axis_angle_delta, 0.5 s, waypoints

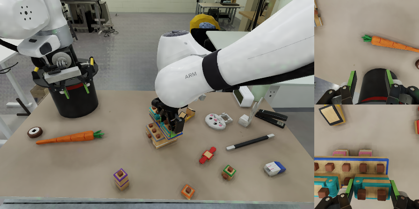R 384 -43 93, 0 0 -100, -89 -46 0, 64. L 425 271 222, 7 -4 -100, -46 89 -7, 54. Camera -64 7 562, 78 -1 -62, -1 -100 1

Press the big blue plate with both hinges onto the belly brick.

right position: 0.0 0.0 -0.6; rotation: 0.69 0.59 0.43 0.1; gripper: 2.3
left position: 0.0 0.0 0.0; gripper: 5.4
